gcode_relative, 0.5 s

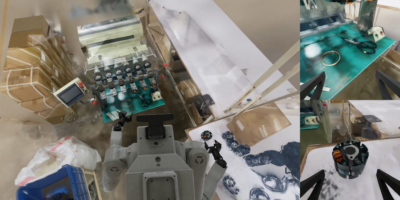R 163 -514 163, 94 7 -34, 8 -100 0, 89. L 499 221 146, 85 -40 -34, -42 -91 1, 88. Camera -122 39 1563, 47 -3 -88, -6 -100 0

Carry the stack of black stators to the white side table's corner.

M2
